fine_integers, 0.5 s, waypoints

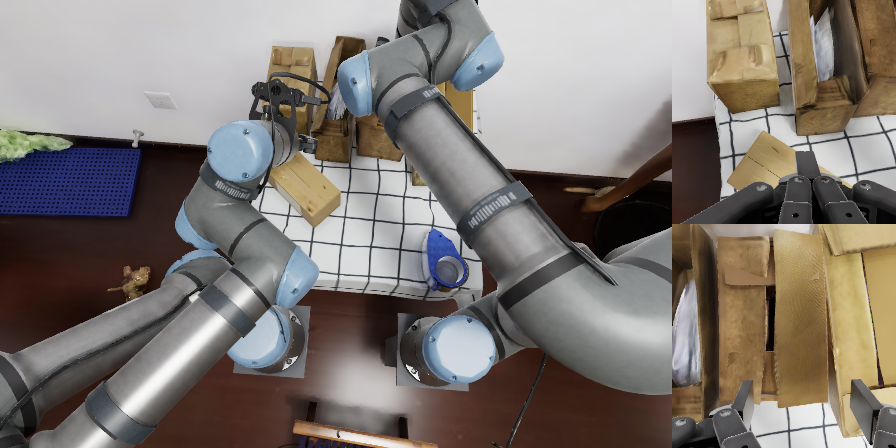R 535 -73 293, 23 -4 -97, -16 -99 1, 66. L 381 152 271, 57 -8 -82, -15 -99 0, 1. Camera -32 36 966, 32 2 -95, 7 -100 0
53526,-7276,29257,30835,-2454,3672,6648,38106,15207,27142,29442,-2210,9377,51

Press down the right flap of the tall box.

52836,-7394,30069,30814,-2456,4043,7015,38108,15192,27157,29426,-2206,9390,0
